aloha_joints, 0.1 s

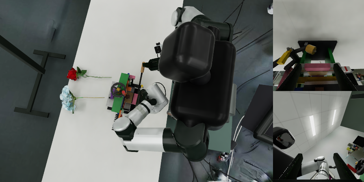R joints -33 -52 93 -111 129 96 108, 194 -107 405, 61 37 70, 73 7 -68, 79. L joints -81 29 -104 -118 -153 -86 -36, 226 34 132, 40 0 -92, 2 100 1, 82. Camera 198 234 1250, 5 -22 -97, -98 -22 0
[-1.412, 0.498, -1.823, -2.068, -2.674, -1.502, -0.624, 0.93, -0.580, -0.906, 1.622, -1.944, 2.252, 1.669, 1.879, 0.90]

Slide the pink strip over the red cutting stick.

[-1.396, 0.491, -1.822, -2.086, -2.658, -1.508, -0.631, 0.94, -0.580, -0.906, 1.622, -1.944, 2.252, 1.669, 1.879, 0.90]
